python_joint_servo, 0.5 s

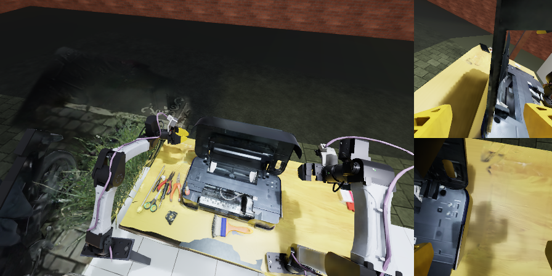R joints -12 76 98 -84 -5 -12, 270 -443 322, 47 -1 -88, 1 -100 2, 94. L joints -13 133 101 24 76 -19, 499 115 229, 1 -100 -3, -89 -2 45, 59. Camera -86 -23 904, 65 3 -76, 7 -100 3
right.servo_j([-0.212, 1.327, 1.711, -1.467, -0.091, -0.206])
right.gripper.move(0.094)
left.servo_j([-0.232, 2.318, 1.755, 0.423, 1.323, -0.331])
left.gripper.move(0.059)

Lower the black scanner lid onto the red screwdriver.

left.servo_j([-0.227, 2.322, 1.772, 0.512, 1.327, -0.299])
left.gripper.move(0.064)
